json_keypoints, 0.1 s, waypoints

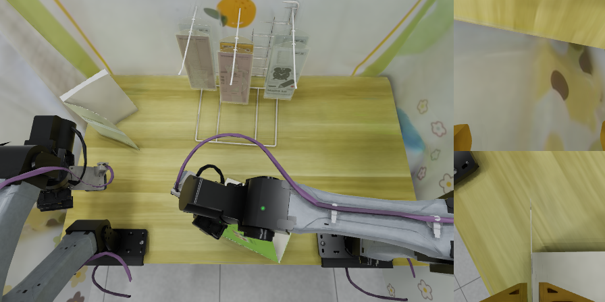R 68 65 166, 6 48 -88, 86 -47 -20, 2. L 130 411 154, 6 47 -88, -98 -14 -14, 69. Camera 3 0 749, 33 2 -94, 1 -100 -2
{"right": {"points": [60.9, 7.5, 270.8, 58.2, 69.9, 167.7, 77.0, 59.7, 163.4]}, "left": {"points": [123.4, 354.5, 259.1, 86.4, 405.0, 147.4, 173.7, 417.7, 159.8]}}

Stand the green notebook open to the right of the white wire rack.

{"right": {"points": [57.7, -21.6, 290.8, 30.8, 34.8, 187.8, 49.3, 29.7, 182.2]}, "left": {"points": [122.6, 353.9, 258.8, 86.4, 404.9, 146.9, 174.7, 417.1, 160.2]}}
